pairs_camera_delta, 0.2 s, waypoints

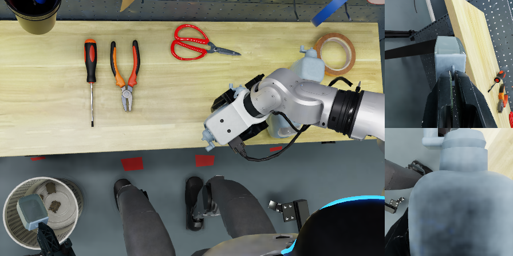R 61 -10 751, -44 29 85, -58 -82 -2, 60. L -297 197 776, -54 -74 41, 37 -65 -67, 3. Camera 876, 18 -10 -98

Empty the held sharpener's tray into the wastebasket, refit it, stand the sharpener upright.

R: position x=+0 y=+0 z=+0 rotation rx=+0.0 ry=+0.0 rz=+0.1 grip=-40 | L: position x=+2 y=-2 z=+0 rotation rx=-17.8 ry=-24.5 rz=+13.9 grip=-3
